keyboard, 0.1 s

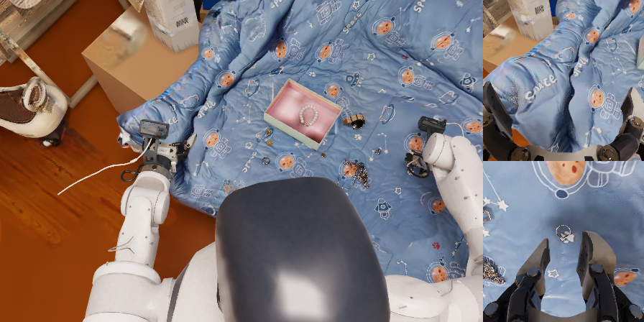R 525 1193 425, 8 97 24, 95 0 -32, 31. L -185 1044 472, 17 28 94, 98 0 -17, 126. Camera 1239, 0 94 34, 100 0 0

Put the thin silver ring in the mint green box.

R> a1 f7 l1
